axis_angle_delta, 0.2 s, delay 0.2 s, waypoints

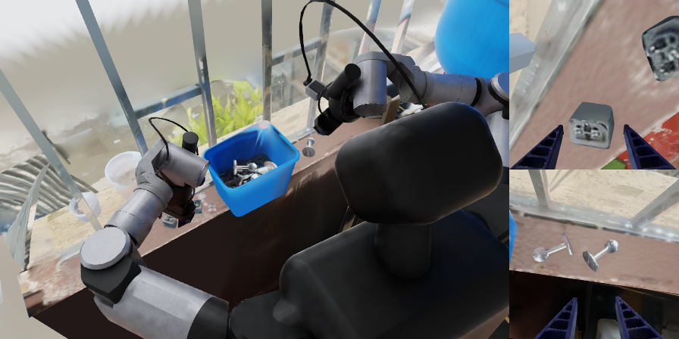R 471 -222 176, 51 -2 -86, 28 -94 19, 35. L 472 256 27, 19 16 -97, -71 -66 -25, 56. Camera -90 274 884, 56 -28 -78, -45 -89 0

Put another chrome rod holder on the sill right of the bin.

right position: 0.0 11.2 3.0; rotation: 0.49 0.01 -0.87 21.1; gripper: 1.7
left position: -1.8 0.9 6.0; rotation: -0.46 -0.71 0.53 8.8; gripper: 5.5
